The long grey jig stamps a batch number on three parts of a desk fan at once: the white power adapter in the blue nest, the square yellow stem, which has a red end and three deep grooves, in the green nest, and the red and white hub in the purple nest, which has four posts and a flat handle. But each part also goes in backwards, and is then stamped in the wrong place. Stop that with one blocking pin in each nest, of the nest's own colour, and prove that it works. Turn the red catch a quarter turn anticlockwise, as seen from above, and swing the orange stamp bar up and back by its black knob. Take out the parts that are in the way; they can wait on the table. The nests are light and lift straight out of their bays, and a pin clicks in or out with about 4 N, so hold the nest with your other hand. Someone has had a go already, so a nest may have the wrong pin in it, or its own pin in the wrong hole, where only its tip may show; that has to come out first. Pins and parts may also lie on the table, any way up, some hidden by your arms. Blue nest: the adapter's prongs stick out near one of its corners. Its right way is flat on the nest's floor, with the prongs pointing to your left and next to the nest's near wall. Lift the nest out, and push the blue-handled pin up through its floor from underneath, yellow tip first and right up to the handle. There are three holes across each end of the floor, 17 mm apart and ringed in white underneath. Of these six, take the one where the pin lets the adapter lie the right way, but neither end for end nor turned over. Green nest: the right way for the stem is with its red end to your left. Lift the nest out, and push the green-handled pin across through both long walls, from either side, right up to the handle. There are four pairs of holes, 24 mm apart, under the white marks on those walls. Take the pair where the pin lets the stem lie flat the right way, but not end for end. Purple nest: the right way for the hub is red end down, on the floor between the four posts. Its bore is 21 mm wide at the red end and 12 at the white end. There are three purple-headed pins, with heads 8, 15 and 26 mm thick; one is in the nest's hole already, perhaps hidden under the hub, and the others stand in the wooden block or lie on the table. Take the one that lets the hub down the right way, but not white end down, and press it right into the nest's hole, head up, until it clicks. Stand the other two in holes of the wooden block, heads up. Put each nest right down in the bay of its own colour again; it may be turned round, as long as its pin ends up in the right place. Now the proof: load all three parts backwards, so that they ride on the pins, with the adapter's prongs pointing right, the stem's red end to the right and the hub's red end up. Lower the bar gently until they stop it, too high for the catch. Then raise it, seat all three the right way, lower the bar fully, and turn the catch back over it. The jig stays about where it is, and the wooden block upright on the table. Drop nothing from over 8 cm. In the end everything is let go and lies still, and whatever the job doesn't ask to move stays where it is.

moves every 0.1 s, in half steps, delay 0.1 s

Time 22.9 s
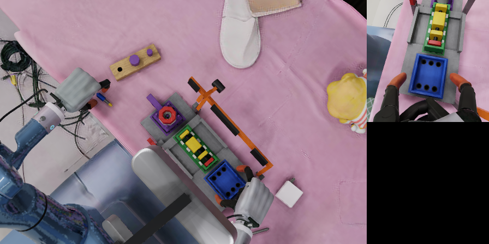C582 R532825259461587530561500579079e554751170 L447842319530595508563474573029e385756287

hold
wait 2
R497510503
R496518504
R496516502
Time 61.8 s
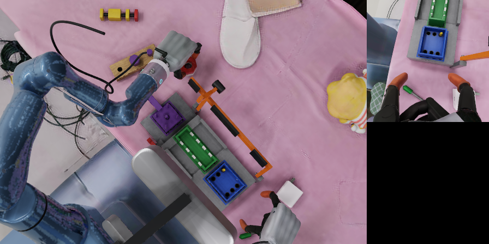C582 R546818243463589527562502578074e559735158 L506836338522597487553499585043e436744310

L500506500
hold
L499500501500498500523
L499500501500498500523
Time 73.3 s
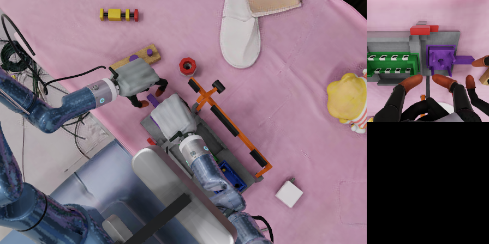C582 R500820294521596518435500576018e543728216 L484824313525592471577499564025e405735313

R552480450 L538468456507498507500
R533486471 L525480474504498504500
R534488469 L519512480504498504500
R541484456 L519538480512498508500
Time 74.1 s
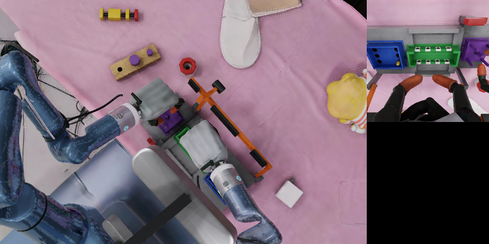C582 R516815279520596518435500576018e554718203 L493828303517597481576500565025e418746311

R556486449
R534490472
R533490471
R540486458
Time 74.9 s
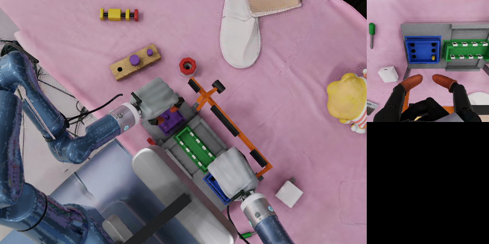C582 R531811263520596518435500576018e558711193 L493828304517597481576499565025e418746311

R559490448
R537492469
R536494470
R543492460
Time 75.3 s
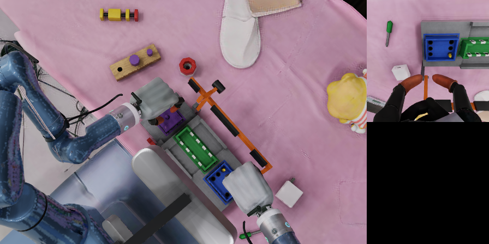C582 R540809255520596518435500576018e559709188 L493828304517597481576499565025e418746311

R554494454
R537494469
R529500475
R525504477
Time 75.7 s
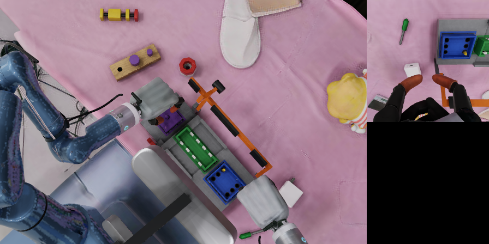C582 R548808248521596518435500576018e560709185 L493828304517597481576499565025e418746311

R525506477
R519506482
R514506485
R511504488
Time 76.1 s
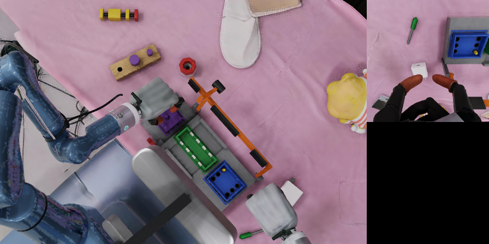C582 R552809244521596518435500576018e561710183 L493828304517597481576499565025e418746311

R508502491
R508504491
R508504491
R508504491
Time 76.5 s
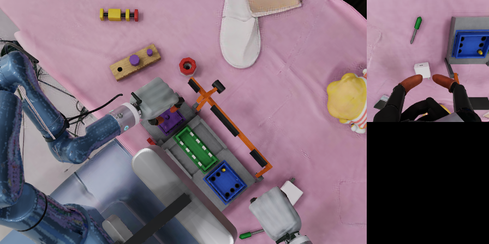C582 R554810242521596518435500576018e561711182 L493828304517597481576499565025e418746311

R507502493
R503502494
hold
hold
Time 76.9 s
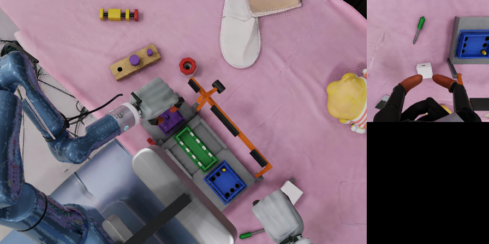C582 R555810241521596518435500576018e561712182 L493828304517597481576499565025e418746311

hold
L500510500
L500518500
L498516496
L497514497
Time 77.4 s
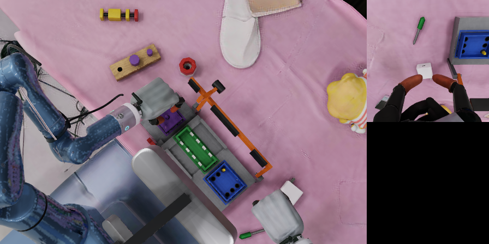C582 R555810241521596517435500576018e561712182 L493830304517597481576499565025e419747310

L499514499
L499516499
L500512497
L498510496499500501490
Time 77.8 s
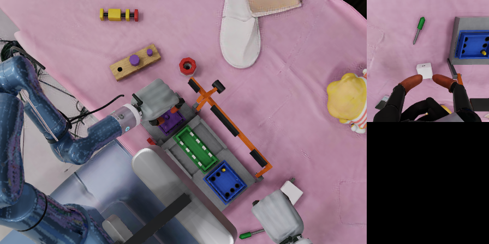C582 R555810241521596517435500576018e561712182 L493832304517597481576499565025e419749309

L498510496499500501490
L499508499500500500485
L499504499500500500488
hold
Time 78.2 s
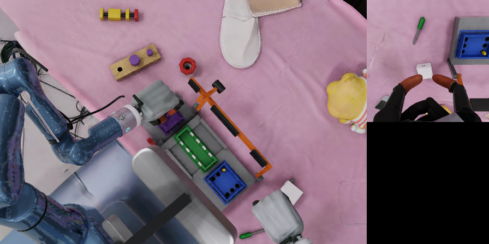C582 R555810241521596517435500576018e561712182 L493833304517597482576499565007e419750309

hold
hold
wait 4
L500488500
L500476500
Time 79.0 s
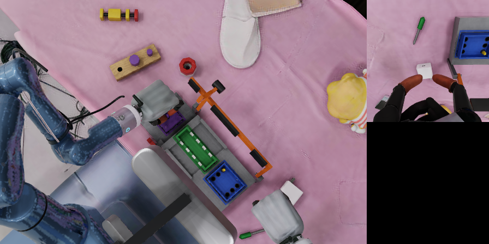C582 R555810241521596517435500576018e561712182 L493833303516597481576500565007e419749309

L501468501
L504466504
L504480504
L503490506
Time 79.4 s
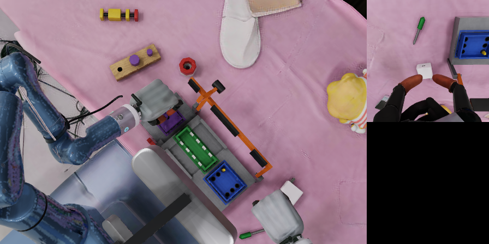C582 R555810241521596517435500576018e561712182 L493828303516597481576500565007e419747310

L503496503
L503496503
L503496503
L503496503
L503496503
L503498503
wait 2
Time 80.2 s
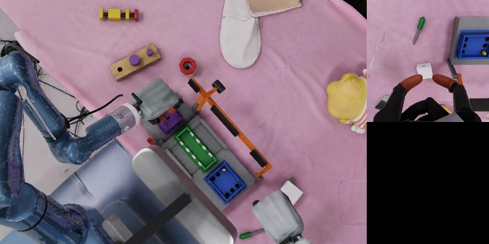C582 R555810241521596517435500576018e561712182 L493828303516597481576500565007e419746311

hold
L500498500
L500496500
L500492500
L500492500
L481482520499488501498
L460474540499476501498
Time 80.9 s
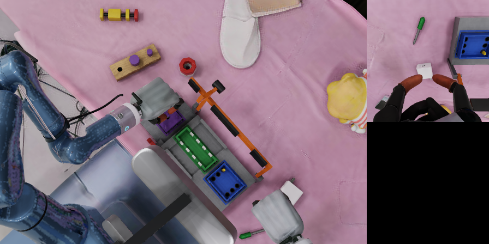C582 R555810241521596517435500576018e561712182 L492825304517597481574500567007e418745311

L460478540500478500498
L459492538499480501498
L452500545499480501498
L451502547500480503498
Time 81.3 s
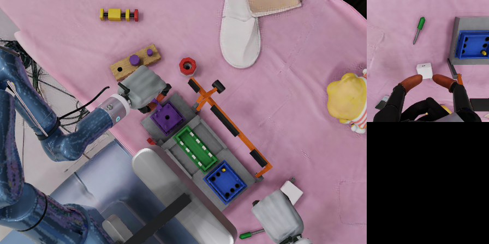C582 R555810241521596517435500576018e561712182 L484822313520597483563501578007e413742312

L451504547499480501498
L449506551499478501498
L449508548500480503498
L453510544499482501498
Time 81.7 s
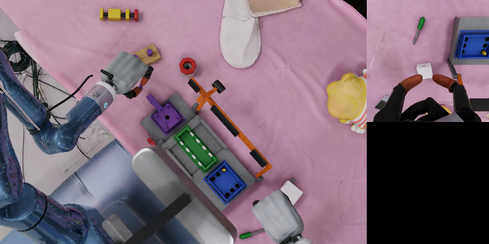C582 R555810241521596517435500576018e561712182 L474823323521597486551501586007e407740312

L453514544499482501498
L456512541499482501498
L471508525500488500498
L477512519500490500498
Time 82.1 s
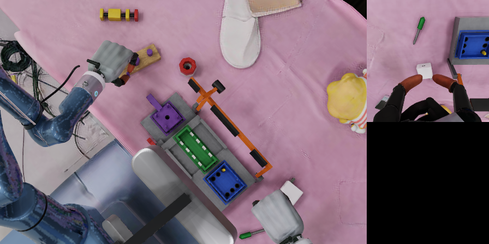C582 R555810241521596517435500576018e561712182 L466825331522597488541502591007e403738311

L479516516499490501498
L481518515499490501498
L486514512500490500498
L488514507499492501498
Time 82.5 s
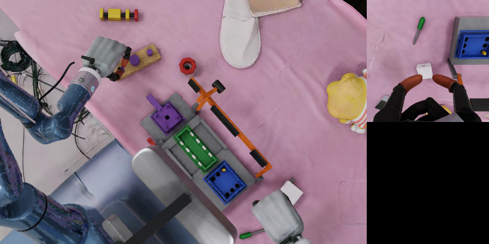C582 R555810241521596517435500576018e561712182 L463828334523597490535502594007e403739310

L489510506499494501498
L489510506499494499498
L492510506499494499498
L489512506499494501498
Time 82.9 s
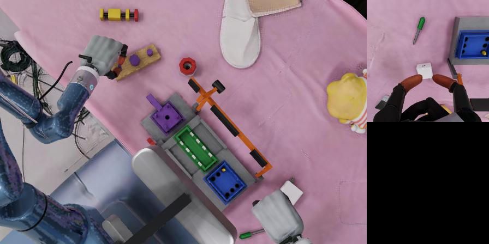C582 R555810241521596517435500576018e561712182 L461830336523597490531502595007e402740310

L494508503
L497504500
hold
hold
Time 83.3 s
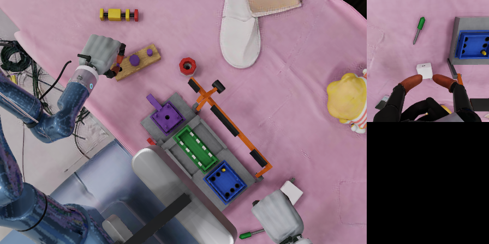C582 R555810241521596517435500576018e561712182 L460831337523597490530503595007e402741309

hold
L500504497
L500506497
L500510497
L500514500
L500512497
L500512497
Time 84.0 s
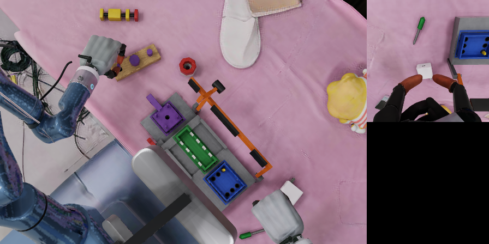C582 R555810241521596517435500576019e561712182 L460832337523597490529503596007e403742309

L500514497
L498510496
L498510496
L499514499
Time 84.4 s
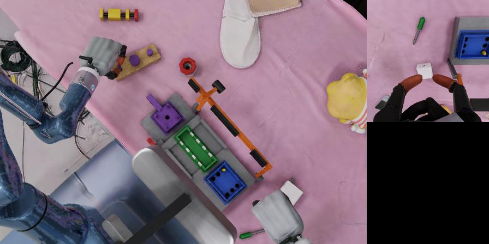C582 R555810241521596517435500576019e561712182 L461834337523597491529502596007e403744309

L498512496
L498508496
L500508497
L500508497
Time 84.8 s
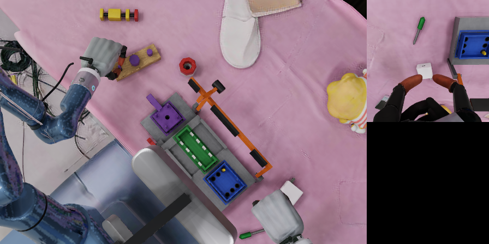C582 R555810241521596517435500576019e561712182 L461836337523597490529502596007e404745308

L498508496
L500506497
L498504496
L499502499
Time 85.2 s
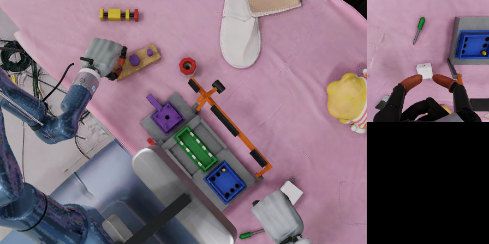C582 R555810241521596517435500576019e561712182 L461837337523597490530502596007e404745308

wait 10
L500502497500500500523
L500500497500500500523
L499500499500500500511
L503496503
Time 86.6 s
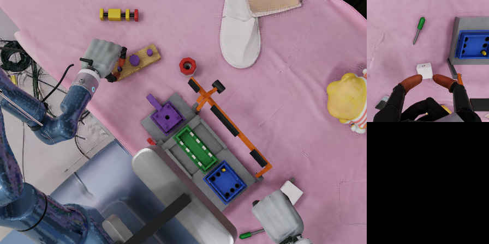C582 R555810241521596517435500576019e561712182 L460837336523597490530503595017e404746308

L503496503
L501496501
L501498501
hold
hold
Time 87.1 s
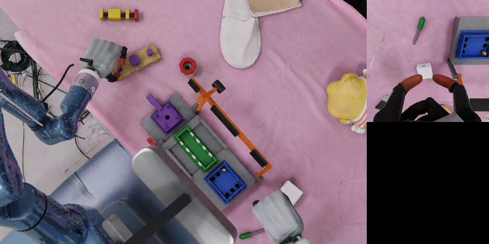C582 R555810241521596517435500576019e561712182 L460837336523597490530503595017e403745308

hold
L499488501
L497476500
L494470503
L494470503
L518464516500500500511
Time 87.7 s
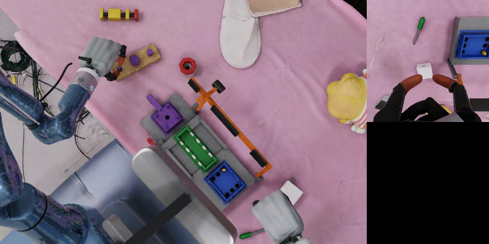C582 R555810241521596517435500576019e561712182 L460832336523597490530503595017e404742310

L542456531501500499511
L561468535503500497506
L556488528
L549500521
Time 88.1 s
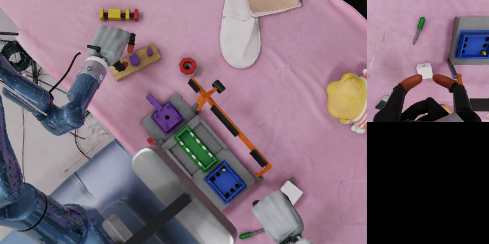C582 R555810241521596517435500576019e561712182 L469826343524597492529501596025e408738312

L530500512
L523508508501502499500
L520514508
L523514505
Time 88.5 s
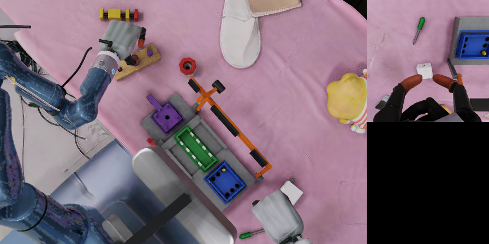C582 R555810241521596517435500576019e561712182 L475827345524597492530500595025e413740313

L519512504
L516510504
L513508504
L513508504
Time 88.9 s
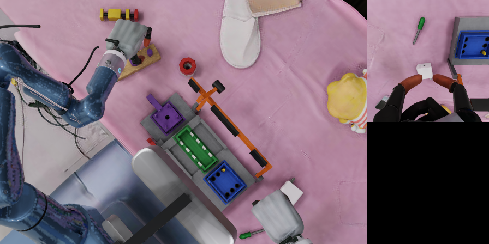C582 R555810241521596517435500576019e561712182 L478829347524597492530500595025e416741313

L514510502
L513508501
L507504498
hold
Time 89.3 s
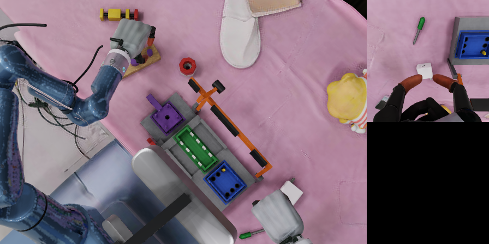C582 R555810241521596517435500576019e561712182 L480830347524597492530500595025e417742312

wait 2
L503508500
L503516500
L504514498
L503512497500498500500
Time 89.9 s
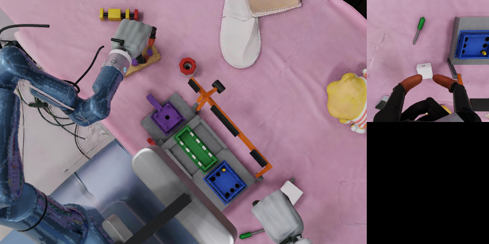C582 R555810241521596517435500576019e561712182 L480832347524597492530500595025e418744312

L504512498
L504514498
L503512500503500500490
L503510500500500500490
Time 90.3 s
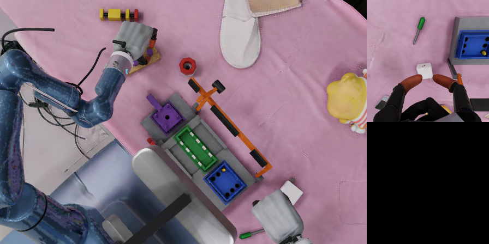C582 R555810241521596517435500576019e561712182 L481835347524597493529499596025e419746311

L501504499500500500478
L500500500500500500481
L500500500500500500491
L500500500500500500491
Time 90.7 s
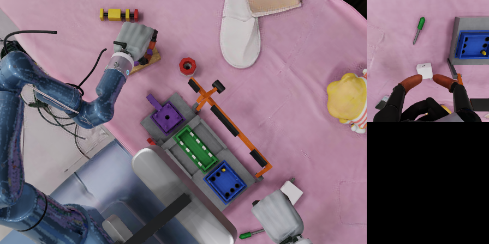C582 R555810241521596517435500576019e561712182 L481835347524597493529500596014e420746311

L500500500500500500491
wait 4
L500498500
L500496500
L500482500
L500468500
L500462503
L500464503
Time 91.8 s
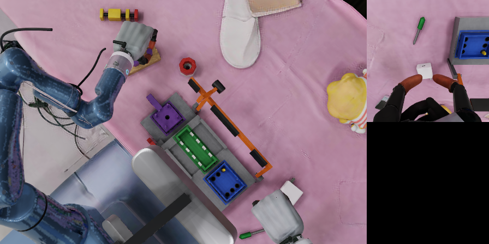C582 R555810241521596517435500576019e561712182 L481830347524597493529500596014e418742312

L498446473500512500491
L497428445500526500491
L495446438500526500491
L498470438500520503491
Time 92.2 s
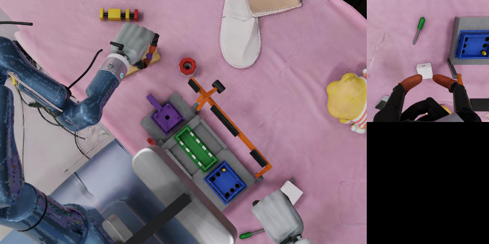C582 R555810241521596517435500576019e561712182 L481819338524597489542500591014e415736315

L501480432500518503491
L500486462500512500491
L506494462500512500491
L510496446500516500491
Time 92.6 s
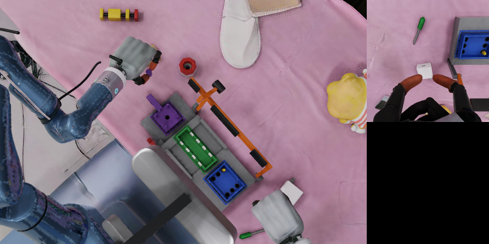C582 R555810241521596517435500576019e561712182 L482816327521597487551501586014e413734315

L517498426497520500491
L510498457500512500491
L517506461500512500491
L525512450500516500491
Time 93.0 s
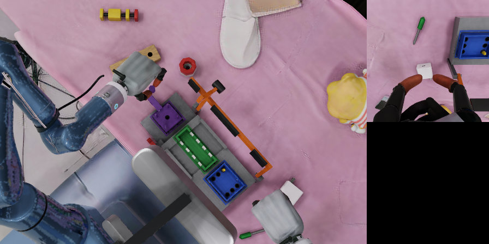C582 R555810241521596517435500576019e561712182 L484816317519597484560501580014e415737314

L529516440499518501491
L519510463500512500491
L515518478500510500491
L514526485500510500491
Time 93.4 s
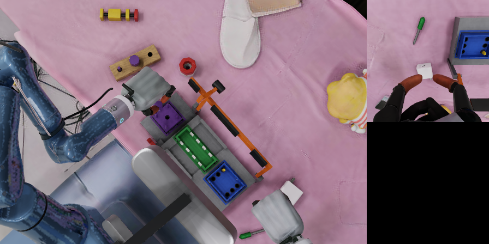C582 R555810241521596517435500576019e561712182 L489820308517597482568502574014e419741313

L514526483499512501491
L511520485500510500491
L508516488500506500491
L507514490500506500491
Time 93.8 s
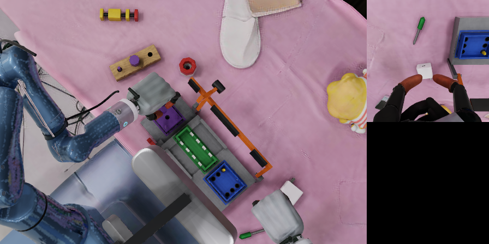C582 R555810241521596517435500576019e561712182 L491824305515597480572503569014e420742313

L507512493
L507512493500506500491
L507512493
L505512494500504500491
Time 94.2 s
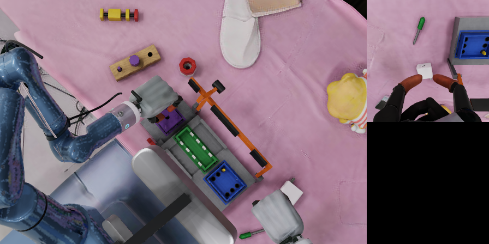C582 R555810241521596517435500576019e561712182 L492827304515597480574502567014e421744312

L503506494
hold
hold
hold
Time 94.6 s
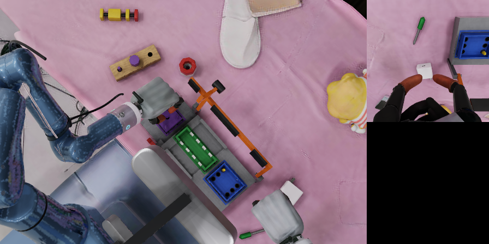C582 R555810241521596517435500576019e561712182 L493827304515597480575502566014e421744312

L501504499
L503506500500502500491
L501510501
L500514500
L499516499
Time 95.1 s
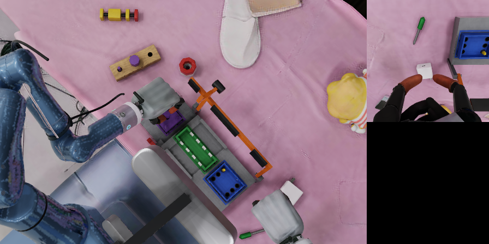C582 R555810241521596517435500576019e561712182 L493829304515597480576502565014e422745311

L499516499
L500514500
L500514500
L500514500
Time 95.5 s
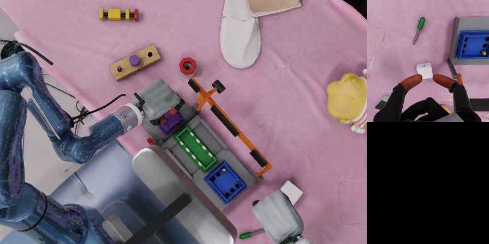C582 R555810241521596517435500576019e561712182 L493832303515597480576502565014e422747311

L497512500
L497510500
L497510500
L499510499
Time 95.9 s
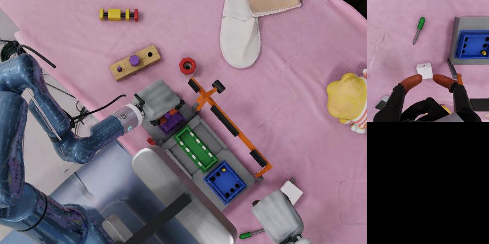C582 R555810241521596517435500576019e561712182 L493833304515597480576502565014e422748310

L499512499
L500500500500500500491
L500500500
hold
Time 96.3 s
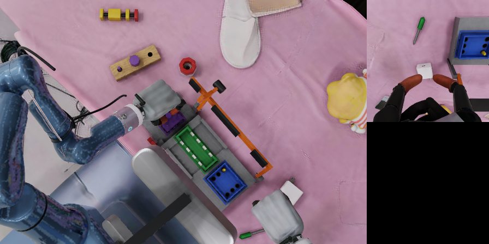C582 R555810241521596517435500576019e561712182 L494833303516597480576501565014e422748310

hold
L499502501500500500523
L499502501500500500523
L500502500500500500511
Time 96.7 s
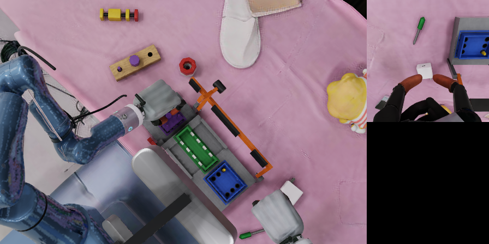C582 R555810241521596517435500576019e561712181 L494834303515597480576501565024e422748310

hold
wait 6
R485520486503512494509 L499488501
R471542470505524491509 L497478503
R472534468500520500506 L499482504
